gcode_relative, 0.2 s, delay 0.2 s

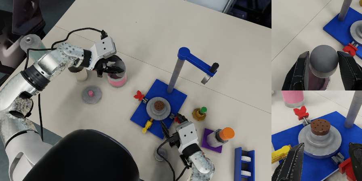R 298 -43 69, 53 79 -30, 83 -55 2, 54. L 352 182 134, 55 -59 -59, -72 -69 2, 35. Camera 92 -37 697, 34 21 -92, 52 -85 0

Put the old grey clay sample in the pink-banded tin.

T1 G91 G1 X2.0 Y5.5 Z0.1 A-0.1 B0.3 C1.1 S53.6
T2 G91 G1 X0.7 Y4.3 Z-0.5 A0.0 B0.0 C0.0 S28.3
